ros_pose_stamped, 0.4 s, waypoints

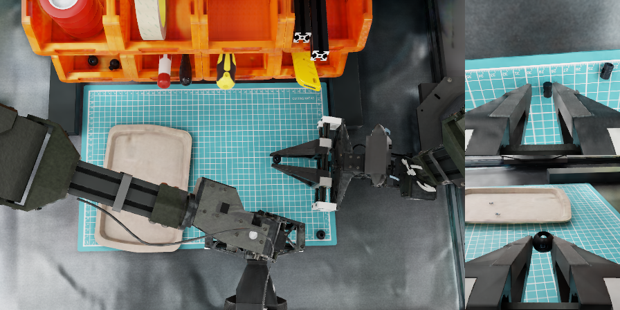R -51 -110 73, 13 99 0, 99 -13 0, 13. L -171 -59 25, 0 0 -100, 6 100 0, 14. Camera -176 -5 800, 18 -4 -98, -3 -100 3
right_pose: {position: {x: -0.0506, y: -0.1102, z: 0.0730}, orientation: {x: -0.534, y: -0.464, z: -0.531, w: 0.466}}
right_gripper: {position: 0.0133}
left_pose: {position: {x: -0.1708, y: -0.0590, z: 0.0253}, orientation: {x: 0.032, y: 0.999, z: 0.001, w: 0.000}}
left_gripper: {position: 0.0140}

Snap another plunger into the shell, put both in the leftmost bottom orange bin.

right_pose: {position: {x: -0.0506, y: -0.1102, z: 0.0730}, orientation: {x: -0.535, y: -0.464, z: -0.531, w: 0.466}}
right_gripper: {position: 0.0000}
left_pose: {position: {x: -0.1696, y: -0.0544, z: 0.0159}, orientation: {x: 0.029, y: 1.000, z: 0.010, w: 0.003}}
left_gripper: {position: 0.0152}
